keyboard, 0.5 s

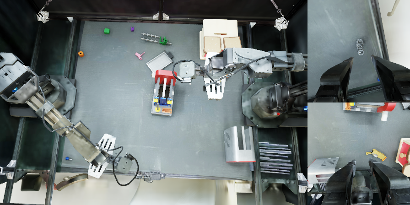R 180 775 267, -9 100 1, 5 0 100, 24. L -195 943 38, 0 100 -1, -35 -1 -94, 34. Camera 1035, -1 97 26, 100 1 0

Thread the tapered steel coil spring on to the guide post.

L> f11
